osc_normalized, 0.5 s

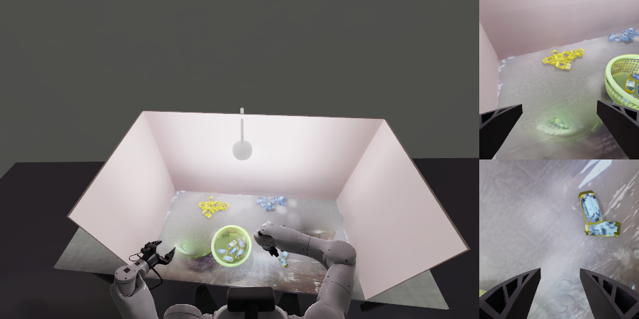R 393 -112 109, 10 -14 -99, -82 -57 0, 41. L 366 411 229, 76 -31 -56, -39 -92 -3, 90. Camera -52 13 1322, 68 2 -73, 1 -100 -2

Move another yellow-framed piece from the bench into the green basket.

[-0.029, -0.318, -0.138, -0.080, -0.050, 0.207, 0.09, 0.000, 0.000, 0.000, 0.000, 0.000, 0.000, -1.00]
